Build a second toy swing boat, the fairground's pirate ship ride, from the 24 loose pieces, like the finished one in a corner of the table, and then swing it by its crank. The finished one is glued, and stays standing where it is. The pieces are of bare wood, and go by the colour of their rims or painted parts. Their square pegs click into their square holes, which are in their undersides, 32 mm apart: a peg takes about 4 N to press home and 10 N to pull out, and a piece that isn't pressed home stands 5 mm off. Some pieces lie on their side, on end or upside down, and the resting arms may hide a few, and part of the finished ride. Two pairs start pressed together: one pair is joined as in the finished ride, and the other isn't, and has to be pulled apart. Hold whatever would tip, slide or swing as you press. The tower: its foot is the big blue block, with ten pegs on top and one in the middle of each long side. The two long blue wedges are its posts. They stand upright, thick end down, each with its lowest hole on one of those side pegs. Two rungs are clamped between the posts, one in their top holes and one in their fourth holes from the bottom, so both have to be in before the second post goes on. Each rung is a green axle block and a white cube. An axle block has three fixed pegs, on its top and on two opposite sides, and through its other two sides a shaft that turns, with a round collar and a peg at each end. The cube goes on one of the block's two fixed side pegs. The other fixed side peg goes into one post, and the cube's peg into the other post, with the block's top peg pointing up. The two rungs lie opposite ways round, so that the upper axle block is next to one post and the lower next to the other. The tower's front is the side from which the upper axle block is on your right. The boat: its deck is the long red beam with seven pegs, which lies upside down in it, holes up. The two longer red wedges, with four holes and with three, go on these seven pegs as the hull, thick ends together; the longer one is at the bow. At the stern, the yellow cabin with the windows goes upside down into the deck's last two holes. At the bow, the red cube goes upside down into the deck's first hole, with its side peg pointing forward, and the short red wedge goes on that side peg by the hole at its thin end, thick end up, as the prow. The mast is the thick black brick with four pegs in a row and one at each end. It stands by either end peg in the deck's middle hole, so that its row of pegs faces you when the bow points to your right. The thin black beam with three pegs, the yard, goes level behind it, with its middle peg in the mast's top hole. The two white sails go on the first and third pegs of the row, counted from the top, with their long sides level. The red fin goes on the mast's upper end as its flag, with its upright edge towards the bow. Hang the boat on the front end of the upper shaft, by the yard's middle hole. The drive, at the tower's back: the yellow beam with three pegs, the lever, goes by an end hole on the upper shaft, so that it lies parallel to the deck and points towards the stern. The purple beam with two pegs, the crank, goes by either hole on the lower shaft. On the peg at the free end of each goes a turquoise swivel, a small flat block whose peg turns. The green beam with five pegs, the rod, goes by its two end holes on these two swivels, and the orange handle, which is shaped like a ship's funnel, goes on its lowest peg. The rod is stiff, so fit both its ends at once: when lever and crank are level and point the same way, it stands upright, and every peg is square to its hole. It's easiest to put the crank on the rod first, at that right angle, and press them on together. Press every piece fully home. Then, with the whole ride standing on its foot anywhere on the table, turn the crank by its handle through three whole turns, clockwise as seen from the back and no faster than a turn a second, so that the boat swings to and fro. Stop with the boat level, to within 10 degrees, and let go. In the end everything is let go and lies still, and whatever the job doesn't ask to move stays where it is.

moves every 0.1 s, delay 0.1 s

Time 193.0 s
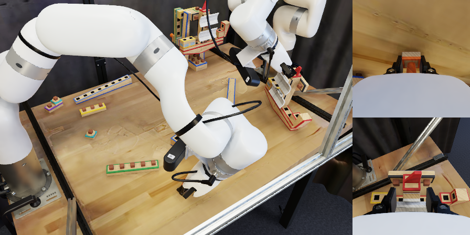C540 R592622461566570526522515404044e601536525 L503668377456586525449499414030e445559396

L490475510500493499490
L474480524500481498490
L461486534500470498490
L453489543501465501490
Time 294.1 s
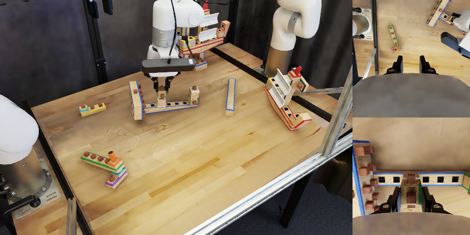C540 R484649472493600498597508522031e579545516 L451563426500600500575500566030e379536364

hold
hold
R500502501
R500502501
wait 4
R501503500501500500490
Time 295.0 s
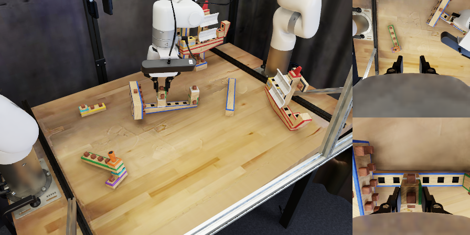C540 R484650472493600498597507522031e579545516 L451563426500600500575500566030e379536364

R501504500
R501504500
R500505501
R501505501
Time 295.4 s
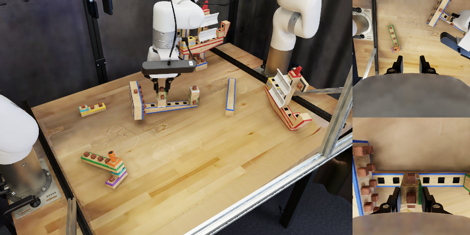C540 R484651472493600498597508522031e579545516 L451563426500600500575500566030e379536364

R501505501
R501504501501500499490
R501504501
R501504501
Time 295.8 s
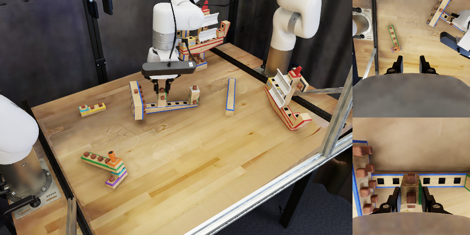C540 R485652472493600499597507522031e578545515 L451563426500600500575500566030e379536364

R501504501
R501504501
R501504501
R501504501
R501504501
R501504501
R501504501
R501495501
R502485501
R504477499500502500490
